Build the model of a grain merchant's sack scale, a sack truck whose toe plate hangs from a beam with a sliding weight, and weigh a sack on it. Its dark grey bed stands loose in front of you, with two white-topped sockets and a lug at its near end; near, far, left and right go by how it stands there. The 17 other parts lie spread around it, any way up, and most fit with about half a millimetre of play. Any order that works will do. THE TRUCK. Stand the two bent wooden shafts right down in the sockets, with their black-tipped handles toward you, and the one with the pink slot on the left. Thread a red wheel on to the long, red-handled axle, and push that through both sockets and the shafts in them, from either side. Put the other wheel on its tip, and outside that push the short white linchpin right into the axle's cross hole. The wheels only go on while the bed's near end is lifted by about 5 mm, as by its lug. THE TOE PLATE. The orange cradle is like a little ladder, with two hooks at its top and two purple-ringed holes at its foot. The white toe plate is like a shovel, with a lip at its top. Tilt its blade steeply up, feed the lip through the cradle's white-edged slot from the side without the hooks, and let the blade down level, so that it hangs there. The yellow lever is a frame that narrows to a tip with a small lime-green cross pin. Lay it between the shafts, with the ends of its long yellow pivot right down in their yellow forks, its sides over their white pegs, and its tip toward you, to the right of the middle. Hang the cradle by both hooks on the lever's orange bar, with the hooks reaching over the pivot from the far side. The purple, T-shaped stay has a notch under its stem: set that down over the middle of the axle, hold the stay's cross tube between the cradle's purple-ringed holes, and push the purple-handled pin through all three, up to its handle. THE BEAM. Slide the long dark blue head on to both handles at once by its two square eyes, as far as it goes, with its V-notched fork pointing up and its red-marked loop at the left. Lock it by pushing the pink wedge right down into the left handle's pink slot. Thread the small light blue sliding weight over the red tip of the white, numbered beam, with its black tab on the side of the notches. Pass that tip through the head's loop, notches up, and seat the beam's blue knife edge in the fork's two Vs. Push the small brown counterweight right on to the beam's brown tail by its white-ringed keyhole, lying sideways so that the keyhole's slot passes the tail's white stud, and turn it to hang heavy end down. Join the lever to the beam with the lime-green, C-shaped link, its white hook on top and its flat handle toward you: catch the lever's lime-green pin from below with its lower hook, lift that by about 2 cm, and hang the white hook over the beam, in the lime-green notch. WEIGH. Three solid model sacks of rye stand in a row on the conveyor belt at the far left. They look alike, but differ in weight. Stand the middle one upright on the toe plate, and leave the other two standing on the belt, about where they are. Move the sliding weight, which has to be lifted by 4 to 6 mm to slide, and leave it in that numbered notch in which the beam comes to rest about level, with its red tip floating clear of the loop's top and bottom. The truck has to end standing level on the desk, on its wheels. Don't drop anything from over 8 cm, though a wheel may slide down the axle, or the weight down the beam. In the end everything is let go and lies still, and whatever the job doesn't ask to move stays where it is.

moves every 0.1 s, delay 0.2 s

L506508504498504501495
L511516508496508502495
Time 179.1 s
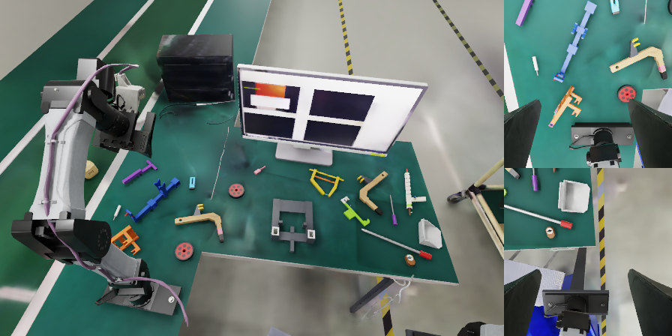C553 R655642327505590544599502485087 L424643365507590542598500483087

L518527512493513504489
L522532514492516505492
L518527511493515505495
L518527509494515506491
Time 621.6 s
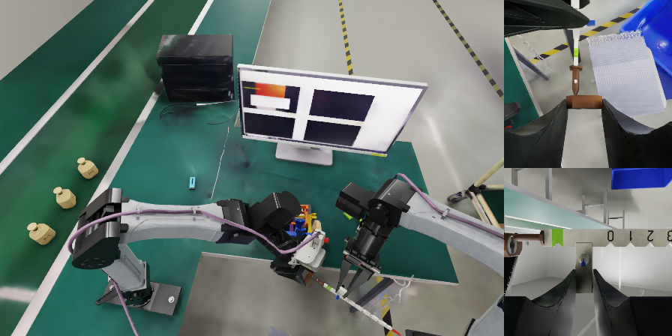C553 R553670286457569442582503443016 L533677299571551452443501418033

R500497499
R501497499
R501498500
R500498500
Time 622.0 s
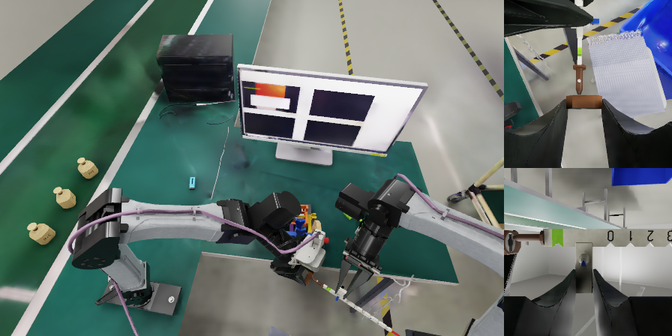C553 R552670285457568441582502443016 L533677299571551452443501418033

hold
hold
hold
hold
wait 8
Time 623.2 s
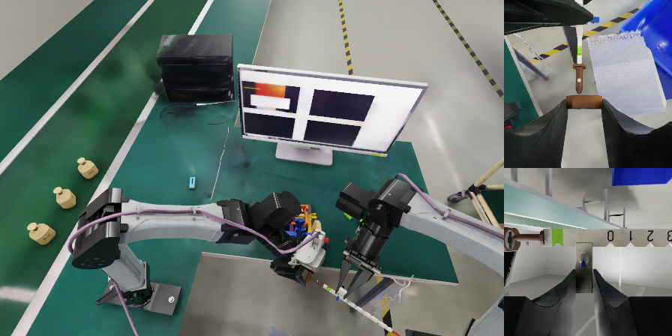C553 R552669285456568441582503443016 L533677298571551451443501418033

L500501500
L500501499
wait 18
L499502500
L499502500
L499502501
hold
hold
hold
L501501500
L502500499
L504500498500501500490
L505500497
L507499497
L508496497500501499490
L508494498
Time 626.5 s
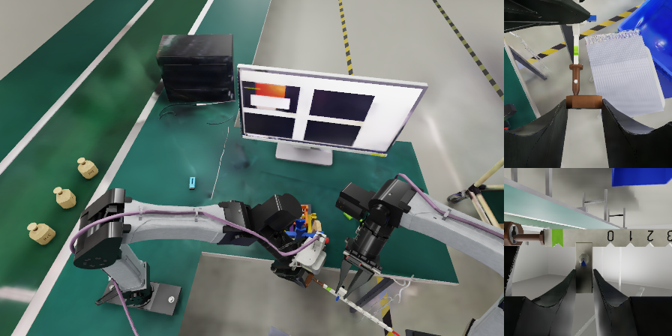C553 R552669285457568441582503443016 L533678298570552451443500418033

L507492498
L507490499501501497490
L507489499501501497490
L507489499501501497490
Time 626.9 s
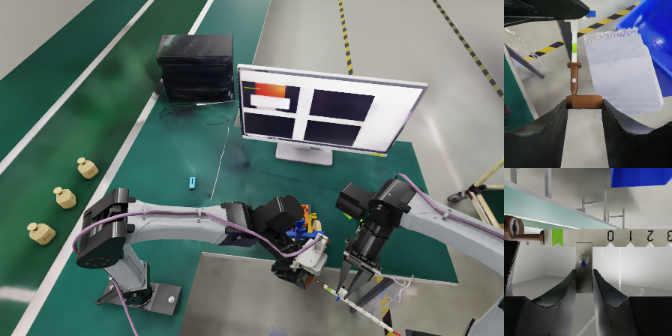C553 R553670285457569441582503443016 L533680298569552450443498418033

L507489498501501497490
L507489499501501497490
L506490499501501497490
L505491499501501497490
R499501501 L503494499
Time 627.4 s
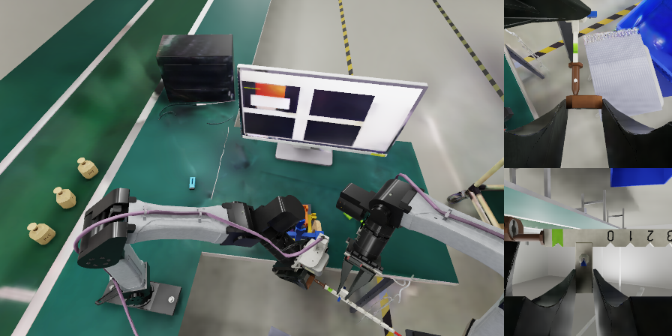C553 R553669284458568441582502443016 L534679297569552451443499418033

R499501501 L502495499
R499501501 L502495499
R499501501 L502496499
L502496499
L502496499
L502496499
L502496499
L502496499
L502496499
L502496499
L499497501500500499490
L497497503500499499490
L496498505
L496496505
L496494504
L496494504
L496494505
L496494505
L496494504
L496494504
L496494504
L496494504
L497494504
L497494503
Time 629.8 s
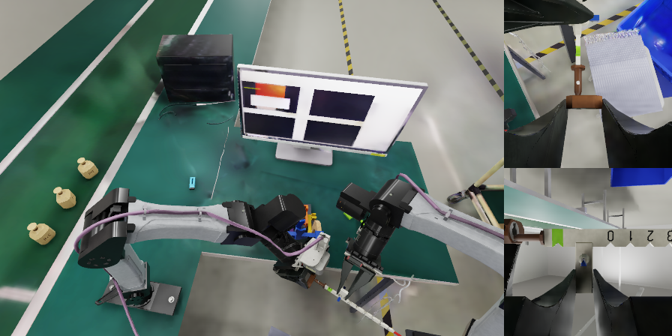C553 R553669285457568441582503443016 L534678298569552451443499418033

L498495503
L499496502
R502503500 L499497502
R502503501 L500498502
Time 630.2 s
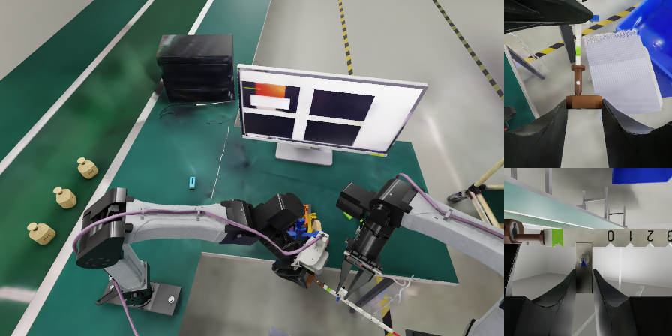C553 R552668285456567440582504443016 L533677298569552450442498418033

R502503500 L500498501
R502503500
R502503500
R502503500
R502503500
R502503500 L498497501502500500490
R502503500 L496495502504500501490
R502503500 L496501501503500503490
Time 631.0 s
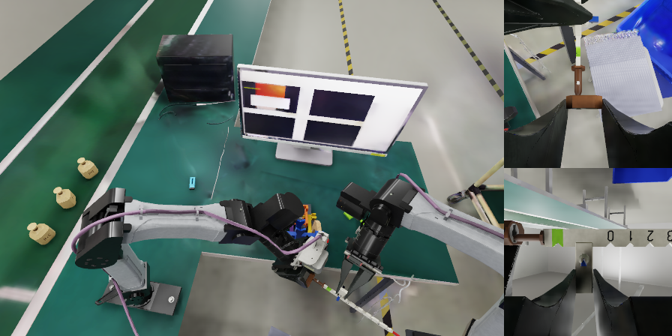C553 R552668285455567441582504443016 L533676298571551451442501418033

R502503500 L498502501501499503490
R502503500 L499506500500499503490
L498513499499499506490
L497519499498499508490
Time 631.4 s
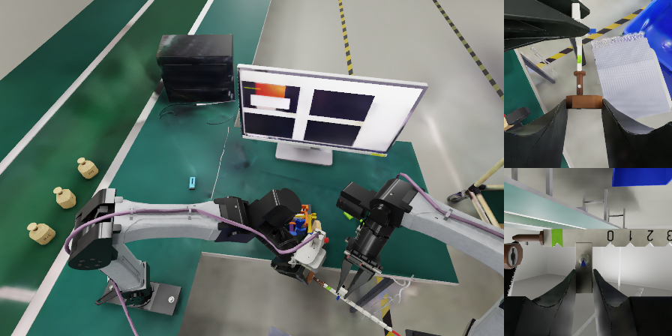C553 R553669285457569442582504443016 L533671299573549452442507419033

L497521499497499509490
R499499499 L498520500498499508490
R499498499 L499518500498499507490
R499498499 L500515500498499505490
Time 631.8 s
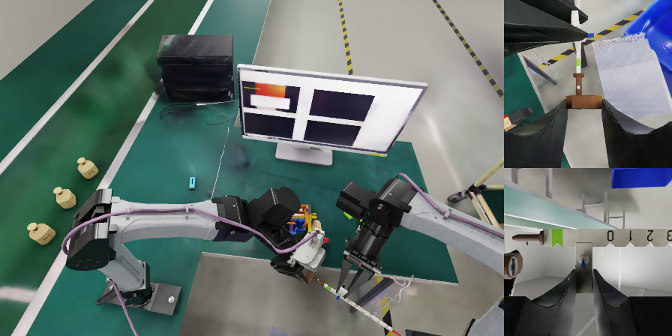C553 R553670285457569442582503443016 L533671298572550452442506419033

R499498499 L500510501499499503490
R499498499 L500505501
R499498499 L499504500
L499503500
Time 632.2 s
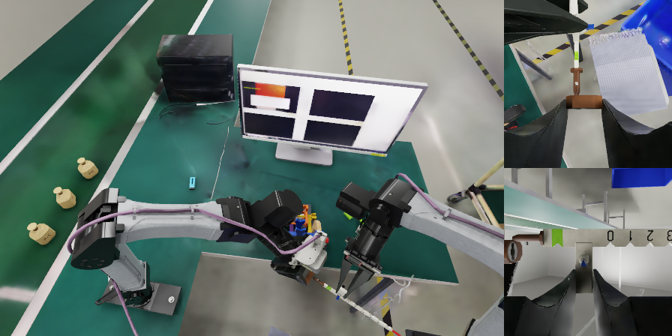C553 R553670285457569441582503443016 L533674299570552452442503419033

L499502500
L499502500
L499502500
L499502499
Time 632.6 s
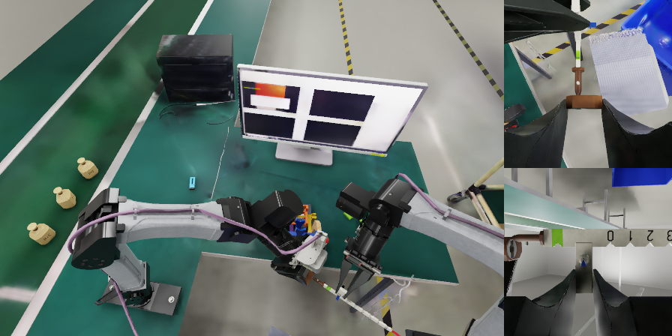C553 R552669285456568441582503443016 L533675299570553452442503418033

L499502500
L499502500
L499502500
L499502499
L499502499
L499505501
L499508502
L500509502500499500490
L500507501
L499504501
L499502501
hold
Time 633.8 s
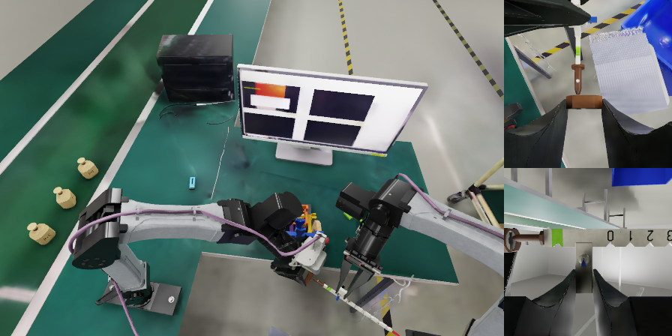C553 R552669285456568441582503443016 L533677299570553452442503418033

hold
hold
hold
hold
hold
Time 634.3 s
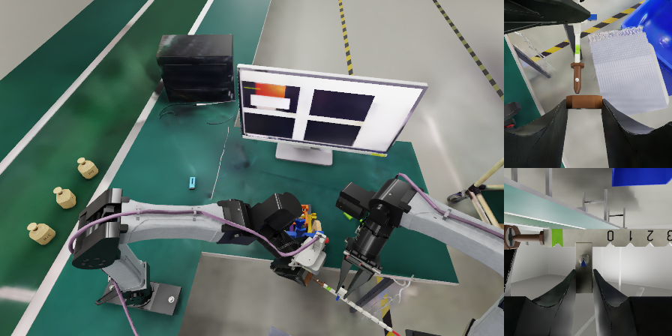C553 R552669285456568441582503443016 L532677299570553452443503418033

hold
L501498501
L501496500
L501496500
L501496500
L501496500
L501496500
L501496500
L501496500
L502495500
L502495500
L502495501
L502496500
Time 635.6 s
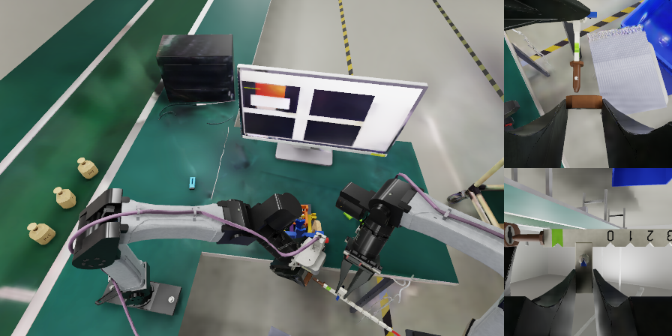C553 R552669285456568441582503443016 L532677299570553453443502418033

L501497500
L501498500
hold
hold
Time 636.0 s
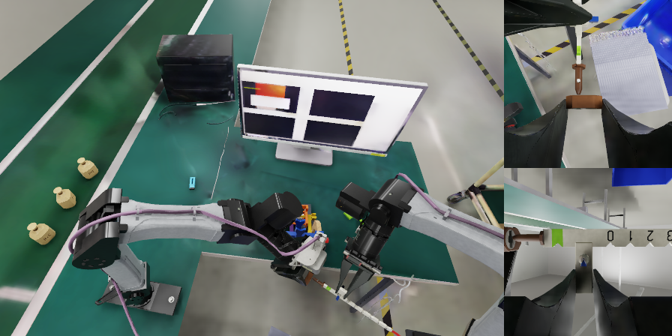C553 R552669285456568441582503443016 L533676299571553453443503418033

hold
L500501500
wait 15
L500501498
L501502497
L502502496500501501490
L503503496
L505502496500501501490
L506501495
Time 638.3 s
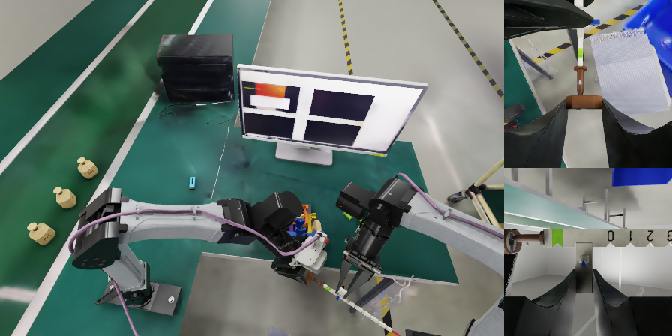C553 R552669285456568441582503443016 L533676299571552453443503418033

L505500495
L504499495
L504499496
L504499497
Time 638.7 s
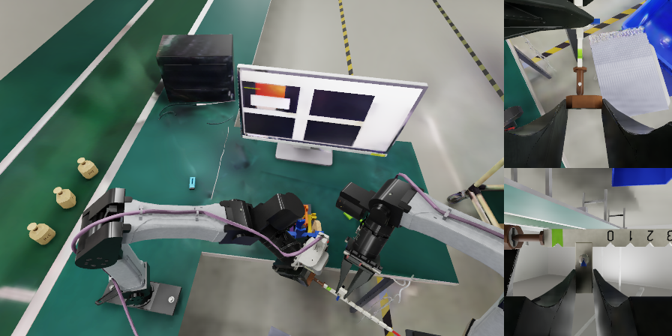C553 R552669285457568441582503443016 L534677298570553452443503418033

L504499497
L503498497
L502499498
hold
hold
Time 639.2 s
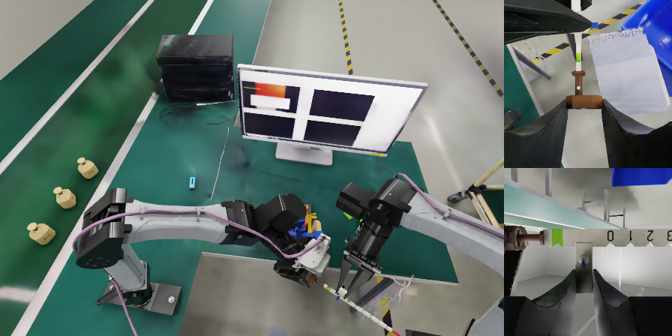C553 R553669285457568441582503443016 L534677298570553452442503419033

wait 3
L502499499
L504500498
L505500497
L506500496
L507500496
L507500496
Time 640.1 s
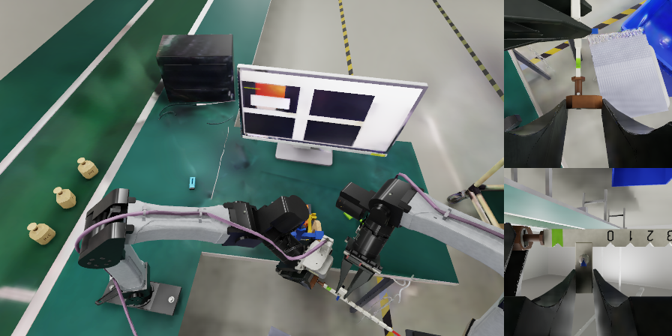C553 R552669285457568441582503443016 L536677297570553452442503418033

L507500496
L507500496
L505500497
L503500498
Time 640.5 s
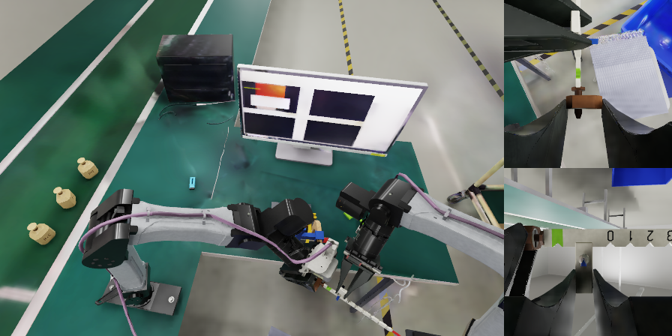C553 R552669285457568441582503443016 L538677295570553452442503419033

hold
hold
L501500500504500497490
L500500500508500494490
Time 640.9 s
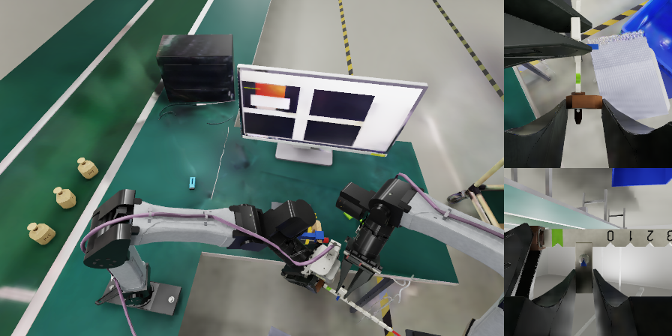C553 R552669285457568441582503443016 L538677295570553452442503418033

L500501501514500490490
L498501502519500486490
R498498500 L496499501523501484490
R497497499499501503490 L496499501524501484490
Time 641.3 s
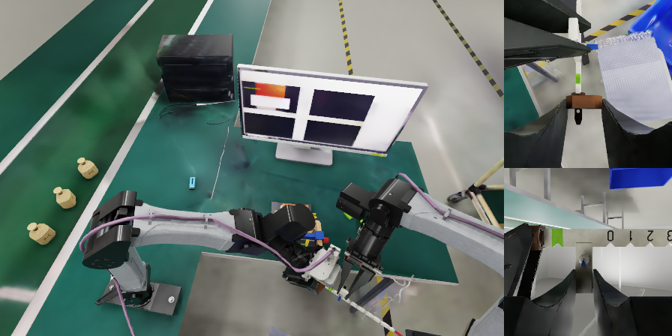C553 R553670285459570441582501443016 L540678295573552456443511418033

R497497499 L496498501525501484490
R498497499 L496498501525501485490
R498497499 L496498501526501485490
R498496499 L496497501526501485490
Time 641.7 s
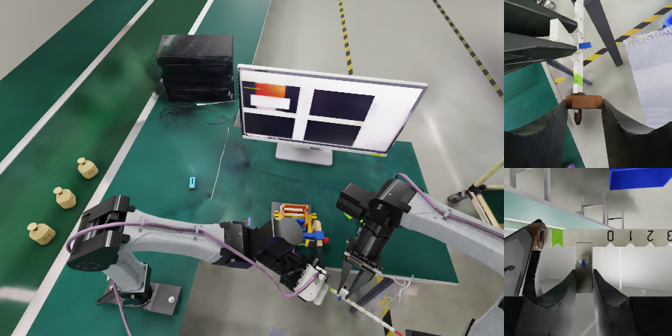C553 R554670285459570441582501443016 L540679295582547468448540424033

R498496499 L496497502526501484490
R498495499 L496496502527501484490
R498495499 L496496502527501485490
R498495500 L496496502527501485490
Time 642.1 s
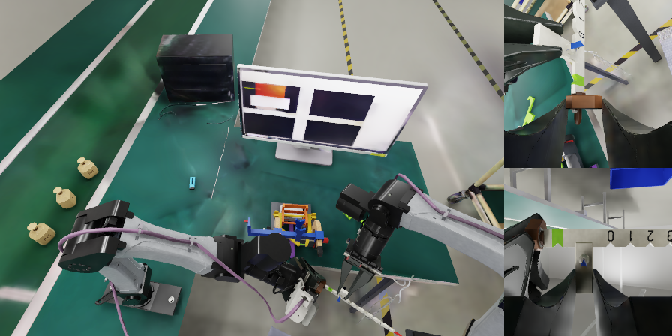C553 R554670285459569441582500443016 L540679295589540477455560434033

R498495499 L496495502527501485490
R498495499 L496496502527500486490
R499496500 L497497503527500486490
R500498500 L499499503527500486490
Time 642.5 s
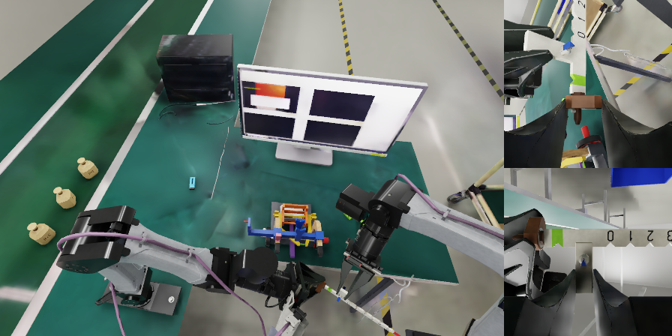C553 R553670285457568440582501442016 L540679296595528486469582453033

R500498500 L499499503527500486490
R500498500 L499499503528499487490
R500497500 L498498503527499487490
R500497500 L498498502527499488490
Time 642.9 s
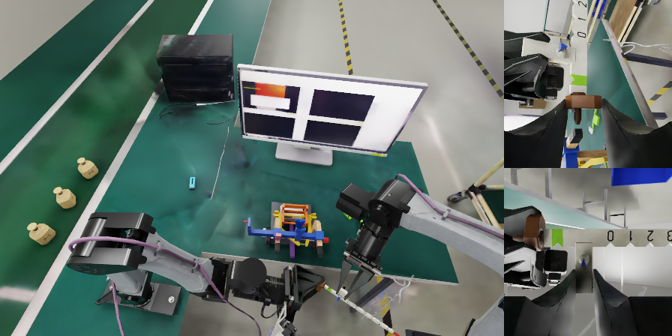C553 R553670285457568441582501442016 L541679296599514491484595473033

R500497499 L498498502524500490490
R500497499 L498498502522500491490
R500497499 L498498501516500494490
R500497499 L497498501511500497490
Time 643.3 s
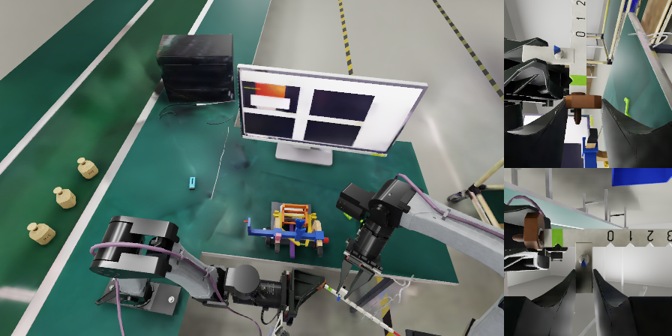C553 R553670285457568441582501442016 L541679297600502493497600494033

R500497499 L497497500507500499490
R499497499 L497497500505501499490
R500497499 L497497500504501499490
R500497499 L497497500504501499490
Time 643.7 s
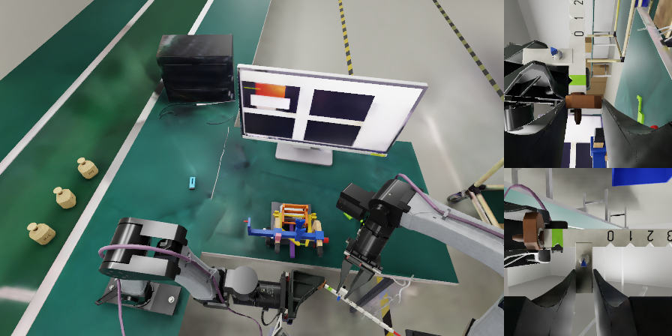C553 R553670285457568441581501442016 L541679297600501494499600500033

R500497499 L497497500504501499490
R500497499 L497497500504501499490
R500497499 L497497500503501499490
R500497499 L497497500503501499490
R500497499 L497497500503501499490
R500497499 L498497500503501499490
R500497499 L497497500503501499490
R500497499 L497497500503501499514
R500497499 L498497500503501499512
R500497499 L497497500503501499510
R505500497501498497490 L498500500
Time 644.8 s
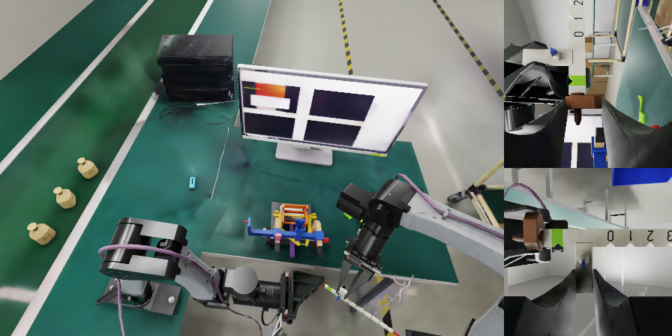C553 R552670285455567441581503442016 L541678297600500494500600501038

R505502499502499497490 L497500500
R505502500502499497490 L497501500
R504502501503499498490 L490502501498499501500
R504502501502499498490 L482504503497499501500
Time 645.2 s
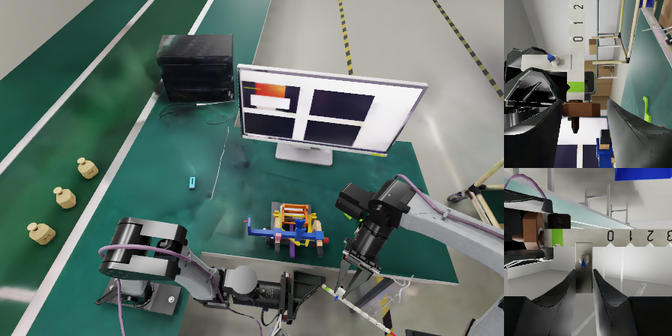C553 R552669285455566440581504442016 L541677297600500492501600503044

R502501501 L472495508497498501513
L466487512496498500513
L471484513496498499507
L471475518496498499521
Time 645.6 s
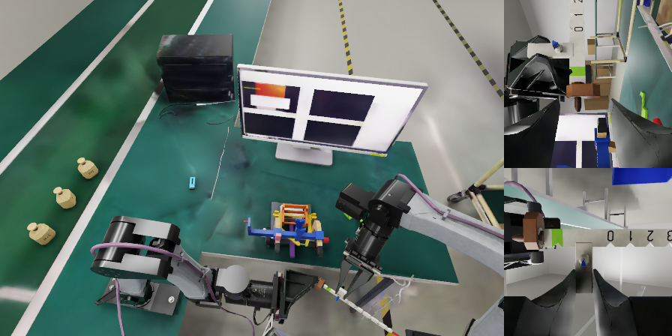C553 R552670285456568441582503443016 L534676298600500493500600503056

L469469523497498500521
L466452528496497496512
L469445529496497493500
L477447529496497493500
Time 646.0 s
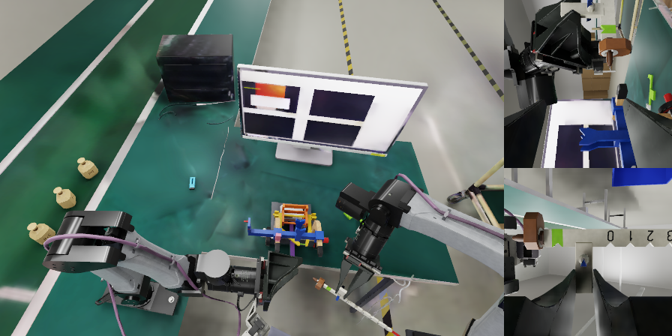C553 R552670285456568441582503443016 L524664306600498497502600502077

L484446530496496492500
L495451532497495493500
L501461534497494496500
L505475533497494500500
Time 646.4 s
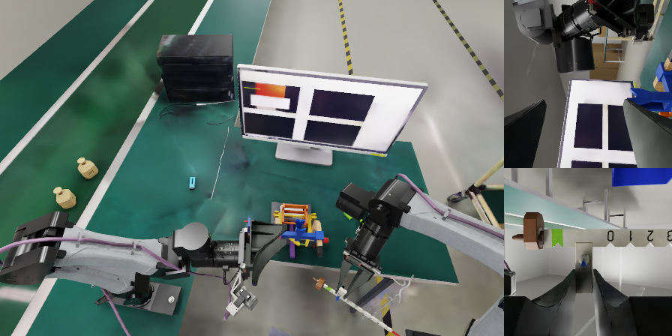C553 R552670285457568441582503443016 L518650316600492503508600501077

L506487536496493503500
L508496540496492506500
L509504544495491508500
L507503531496493505500
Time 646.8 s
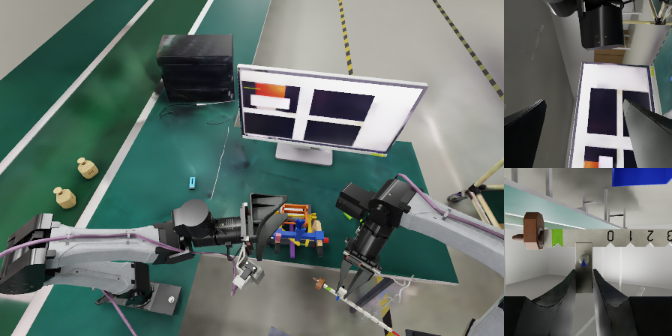C553 R552670285457568441582503443016 L518641329599493513507600501077

L504504530495493505500
L502508535493492507500
L501511544492490509500
L501507532494493506500
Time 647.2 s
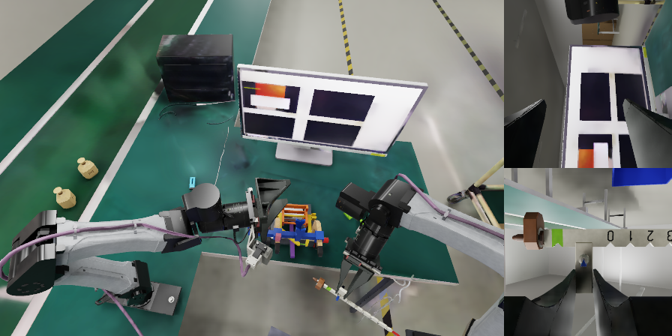C553 R552670285457568441582503443016 L519643340598502522498600498077

L499508531493494505500
L496510534492493506500
L494514541491491508500
L496510530492494505500
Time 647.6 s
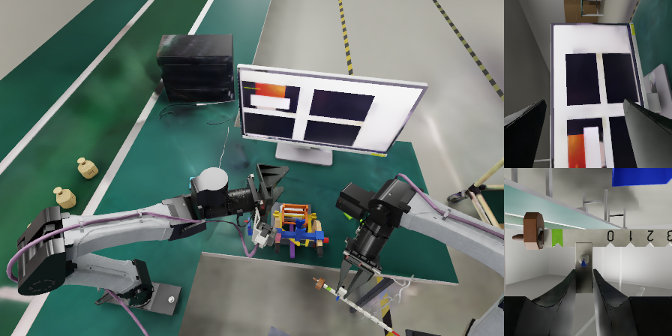C553 R552670285457568441582503443016 L518646351595512530490599492077

L494510529492494505500
L491512532490493506500
L488515539489491507500
L492511529492493504500
